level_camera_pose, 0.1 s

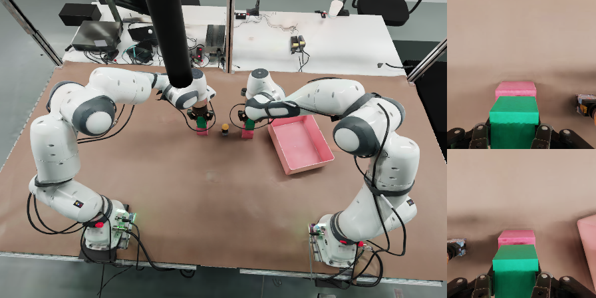R 148 1019 671, -1 100 -2, 100 1 -4, 41. L -112 1036 691, 0 100 -1, 100 0 -4, 43. Camera 1133, 0 89 45, 100 -1 0
R537755418499600498600501496041 L472759423500600499600500496043

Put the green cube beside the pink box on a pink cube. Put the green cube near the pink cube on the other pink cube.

R537757418500600500600500495001 L471758422499600499600501496003
